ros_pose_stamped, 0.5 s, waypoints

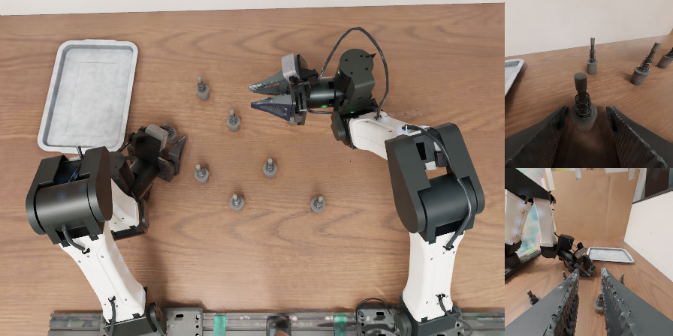R 411 35 189, -5 100 0, 100 5 1, 32. L 403 233 26, 86 -43 -29, -45 -89 -2, 48. Camera 24 24 895, 33 3 -94, -1 -100 -3
right_pose: {position: {x: 0.4106, y: 0.0353, z: 0.1890}, orientation: {x: -0.486, y: -0.514, z: -0.491, w: 0.509}}
right_gripper: {position: 0.0319}
left_pose: {position: {x: 0.4030, y: 0.2333, z: 0.0263}, orientation: {x: 0.780, y: -0.193, z: 0.581, w: 0.130}}
left_gripper: {position: 0.0484}

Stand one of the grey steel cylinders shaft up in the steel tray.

right_pose: {position: {x: 0.4114, y: 0.0349, z: 0.1886}, orientation: {x: -0.485, y: -0.515, z: -0.490, w: 0.509}}
right_gripper: {position: 0.0309}
left_pose: {position: {x: 0.4035, y: 0.2386, z: 0.0230}, orientation: {x: 0.788, y: -0.171, z: 0.577, w: 0.125}}
left_gripper: {position: 0.0255}
